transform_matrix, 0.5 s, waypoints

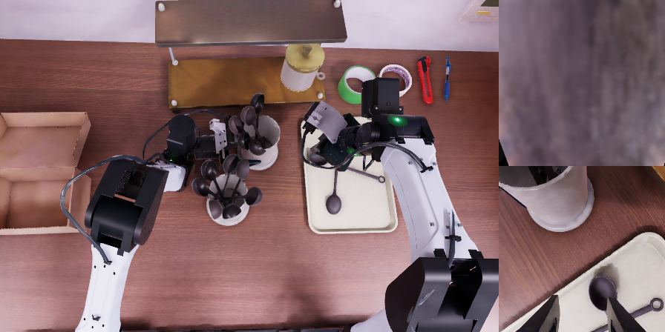R 417 -191 145, 25 38 -89, 83 -56 -1, 33. L 451 -55 50, 9 -99 -6, -100 -9 -1, 84. Camera 150 2 864, 29 -5 -96, -1 -100 5
right matrix: 0.506 0.826 0.247 0.417 0.734 -0.563 0.380 -0.191 0.453 -0.011 -0.891 0.145; gripper: 0.033
left matrix: -0.002 -0.996 0.086 0.451 -0.055 -0.086 -0.995 -0.055 0.998 -0.007 -0.055 0.050; gripper: 0.084

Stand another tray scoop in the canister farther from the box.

right matrix: 0.458 0.883 0.103 0.420 0.888 -0.461 0.001 -0.247 0.048 0.091 -0.995 0.119; gripper: 0.032
left matrix: 0.002 -0.996 0.087 0.448 -0.055 -0.087 -0.995 -0.058 0.998 -0.003 -0.055 0.049; gripper: 0.070
